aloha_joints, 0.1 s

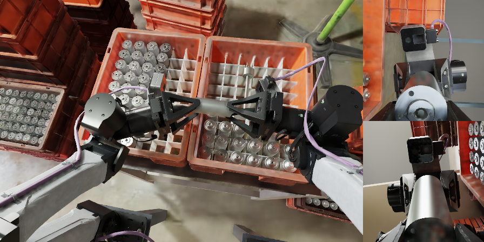R joints 3 88 34 47 -82 91, 289 -47 225, 8 100 -1, -14 0 -99, 34. L joints -11 76 22 52 56 -91, 285 34 224, 40 -92 -2, 5 0 100, 34. Camera 94 -15 666, 33 15 -93, 17 -98 -10
[-0.185, 1.328, 0.385, 0.902, 0.973, -1.582, 0.37, 0.060, 1.538, 0.590, 0.818, -1.437, 1.581, 0.38]

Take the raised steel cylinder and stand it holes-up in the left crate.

[-0.184, 1.311, 0.400, 0.915, 0.974, -1.590, 0.20, 0.061, 1.526, 0.598, 0.816, -1.461, 1.538, 0.20]
